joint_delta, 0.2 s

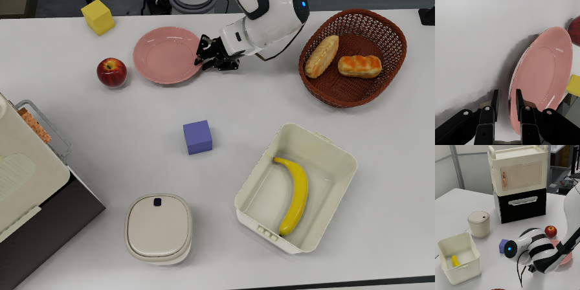R joints 10 9 13 -131 -37 109 57, 432 48 25, -11 -64 -76, -14 -75 65, 26. Camera 1068 88 858, -42 1 -91, -2 100 2

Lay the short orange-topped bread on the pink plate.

R497500503500500500500499
